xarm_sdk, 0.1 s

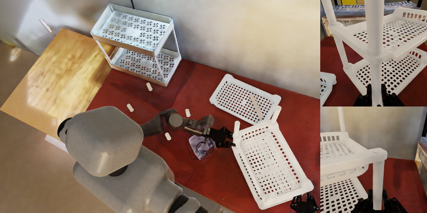R 313 -499 109, 90 42 -9, 42 -91 0, 17. L 351 -197 109, 25 -93 -26, -97 -26 0, 17. Camera 0 -347 1240, 25 41 -88, 57 -80 -20
right.set_servo_cartesian([313.1, -498.8, 109.0, -180.0, -84.8, 25.0])
right.set_gripper_position(203)
left.set_servo_cartesian([351.0, -196.6, 109.2, 179.9, -75.0, -75.0])
left.set_gripper_position(211)

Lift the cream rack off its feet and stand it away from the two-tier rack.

right.set_servo_cartesian([313.2, -502.6, 106.8, -181.3, -85.0, 26.0])
right.set_gripper_position(0)
left.set_servo_cartesian([351.1, -197.7, 105.4, 180.6, -74.6, -76.1])
left.set_gripper_position(0)
